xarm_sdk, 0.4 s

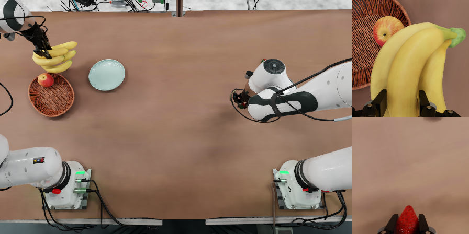R 331 -304 66, 3 1 -100, -27 -96 -2, 28. L 563 637 183, -5 2 -100, 99 15 -5, 43. Camera -81 16 1024, 35 1 -94, 0 -100 -1
right.set_servo_cartesian([331.4, -303.5, 65.6, -178.9, -1.3, -15.8])
right.set_gripper_position(264)
left.set_servo_cartesian([562.7, 636.7, 183.0, -177.1, -1.8, 98.7])
left.set_gripper_position(407)

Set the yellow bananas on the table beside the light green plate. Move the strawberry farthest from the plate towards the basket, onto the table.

right.set_servo_cartesian([336.7, -222.3, 58.0, -179.9, -0.3, -11.5])
right.set_gripper_position(4)
left.set_servo_cartesian([602.7, 632.7, 189.7, -174.5, -3.5, 93.3])
left.set_gripper_position(29)
